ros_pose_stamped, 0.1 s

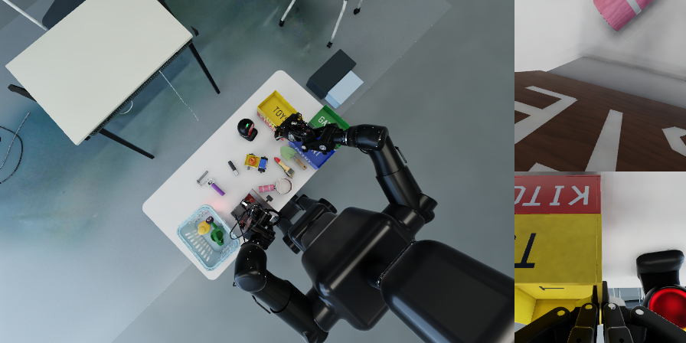R 544 -245 99, 64 -3 -77, 4 100 0, 4. L 350 155 73, 23 4 -97, -95 -21 -24, 55. Camera 385 66 1047, 7 -7 -100, -71 -71 0
right_pose: {position: {x: 0.5442, y: -0.2447, z: 0.0991}, orientation: {x: 0.021, y: 0.940, z: -0.008, w: 0.341}}
right_gripper: {position: 0.0041}
left_pose: {position: {x: 0.3503, y: 0.1555, z: 0.0727}, orientation: {x: -0.774, y: 0.622, z: -0.079, w: 0.090}}
left_gripper: {position: 0.0549}

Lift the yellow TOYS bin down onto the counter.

right_gripper: {position: 0.0000}
left_pose: {position: {x: 0.3508, y: 0.1554, z: 0.0856}, orientation: {x: -0.774, y: 0.622, z: -0.080, w: 0.090}}
left_gripper: {position: 0.0556}
